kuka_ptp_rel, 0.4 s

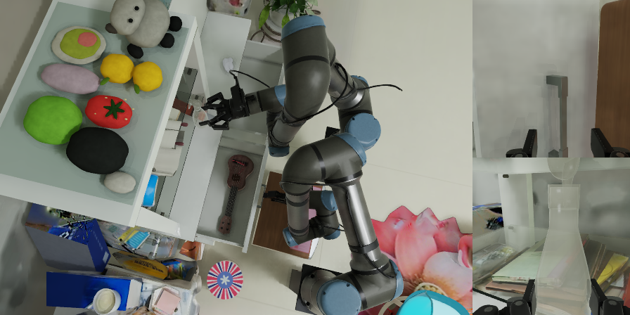R joints -74 -126 -140 75 99 -2, 560 -214 565, 90 40 -16, 41 -91 1, 50. L joints -148 -161 -137 56 128 41, 239 -48 213, 71 0 -71, -71 0 -71, 54. Camera 331 201 1658, 6 -26 -96, -97 -23 0

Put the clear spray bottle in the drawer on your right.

R: PTP_REL {A1 -0.30, A2 0.17, A3 -1.35, A4 1.17, A5 0.29, A6 -0.05}
R: GRIP(10.6)
L: GRIP(54.2)
